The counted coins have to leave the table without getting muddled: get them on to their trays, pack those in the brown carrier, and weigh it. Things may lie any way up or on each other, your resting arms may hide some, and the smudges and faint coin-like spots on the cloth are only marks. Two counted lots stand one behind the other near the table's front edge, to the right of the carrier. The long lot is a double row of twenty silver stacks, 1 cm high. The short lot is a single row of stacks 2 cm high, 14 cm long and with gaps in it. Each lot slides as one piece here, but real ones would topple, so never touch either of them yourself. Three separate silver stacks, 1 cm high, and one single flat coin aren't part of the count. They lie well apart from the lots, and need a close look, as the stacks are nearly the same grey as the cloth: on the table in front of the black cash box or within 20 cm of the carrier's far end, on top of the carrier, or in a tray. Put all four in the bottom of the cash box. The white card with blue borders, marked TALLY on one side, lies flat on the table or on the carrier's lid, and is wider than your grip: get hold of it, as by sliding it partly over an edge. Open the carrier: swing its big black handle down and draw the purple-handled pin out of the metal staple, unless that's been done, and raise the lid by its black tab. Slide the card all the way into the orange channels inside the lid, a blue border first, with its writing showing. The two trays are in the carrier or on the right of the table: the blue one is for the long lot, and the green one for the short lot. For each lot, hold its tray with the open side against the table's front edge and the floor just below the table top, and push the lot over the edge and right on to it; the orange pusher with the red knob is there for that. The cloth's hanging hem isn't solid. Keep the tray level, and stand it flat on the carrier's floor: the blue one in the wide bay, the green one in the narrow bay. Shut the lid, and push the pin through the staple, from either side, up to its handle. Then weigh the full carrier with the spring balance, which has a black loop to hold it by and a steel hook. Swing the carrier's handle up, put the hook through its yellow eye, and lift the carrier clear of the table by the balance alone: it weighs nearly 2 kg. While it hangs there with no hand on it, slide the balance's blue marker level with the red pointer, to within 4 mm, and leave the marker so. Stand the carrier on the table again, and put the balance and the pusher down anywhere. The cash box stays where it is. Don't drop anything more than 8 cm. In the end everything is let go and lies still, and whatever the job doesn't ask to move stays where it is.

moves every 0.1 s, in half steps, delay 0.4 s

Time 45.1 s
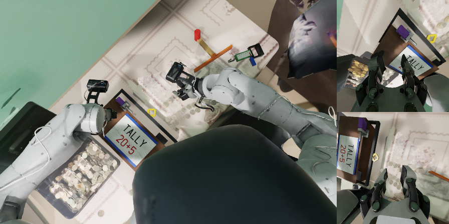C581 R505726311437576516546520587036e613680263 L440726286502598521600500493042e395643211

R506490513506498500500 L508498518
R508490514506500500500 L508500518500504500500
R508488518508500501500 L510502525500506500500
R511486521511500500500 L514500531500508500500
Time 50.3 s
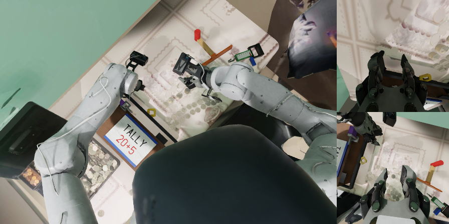C581 R510718323437571531544500590036e618675264 L464752321509598519590500457042e428659243

L501512498498502499500
L503524497
L501532496
L501532496
L501526498
L501526498
L501526498
L499528497
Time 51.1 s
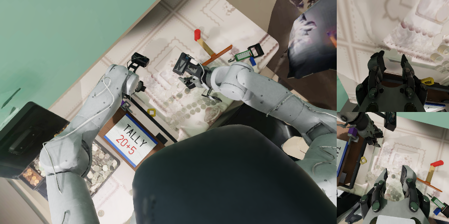C581 R510718323437571531544500590036e618675264 L465756321510598519590500456042e431661244

L500520500
L500508500500500500460
L500500500500500500460
L500500500500500500470
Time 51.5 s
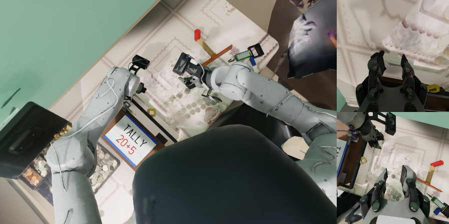C581 R510718323437571531544500590036e618675264 L465761321510598519590500456042e434663244

L498500499500500500479
L498500499500500500479
L500500500500500500479
L498488499
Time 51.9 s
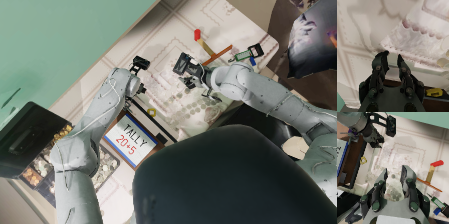C581 R510718323437571531544500590036e618675264 L465763321510598518590500456022e435663244

L498476499
L497466503
L498464506
L499466504
L499466504
L497466503
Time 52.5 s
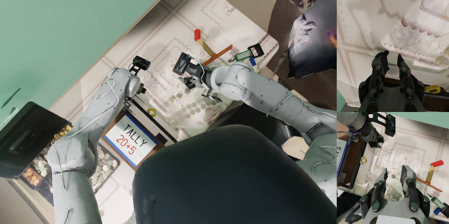C581 R510718323437571531544500590036e618675264 L465761320509598518589500455022e433663244

L499470504e486498493
L497484503e492504493
L500496500
hold
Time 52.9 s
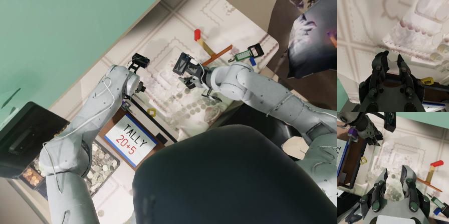C581 R510718323437571531544500590036e618675264 L465755320509598518589500455022e430660244

hold
hold
L494486498
L491476495
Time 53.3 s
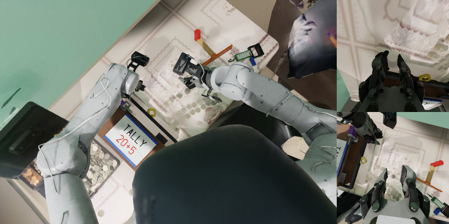C581 R510718323437571531544500590036e618675264 L465752321510598518590500455022e429660243

L488468498
L490468498
L490468498
L491468497
L488468498
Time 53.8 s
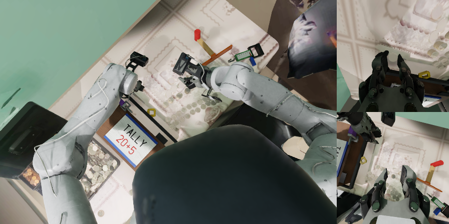C581 R510718323437571531544500590036e618675264 L464750320509598518590500455022e427659242

L490470498
L490470498
L491470497
L488470498
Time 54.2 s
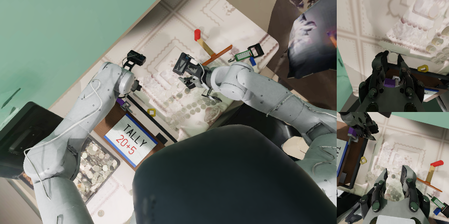C581 R510718323437571531544500590036e618675264 L462744319509598518590500455022e423657241

L490468498
L490468498
L491468497e484494490
L489468496
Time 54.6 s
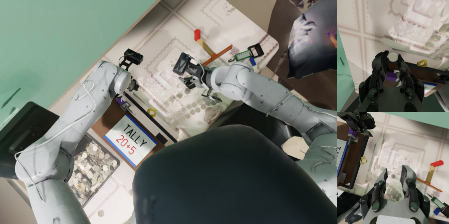C581 R510718323437571531544500590036e618675264 L460739318509598518590500455022e419655239

L491472497
L489474494
L488472493
L486472491
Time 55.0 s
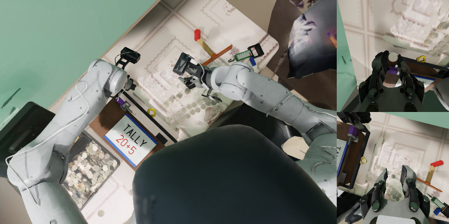C581 R510718323437571531544500590036e618675264 L458733317509598518590500455022e416653238

L486470491
L488470491
L488470493
L486472491
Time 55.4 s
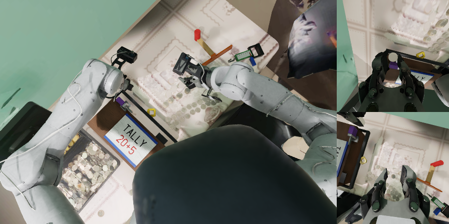C581 R510718323437571531544500590036e618675264 L456728315509598518590500455022e413651236

L488474493
L487478489e480474491
L485482484e478472485
L480484480
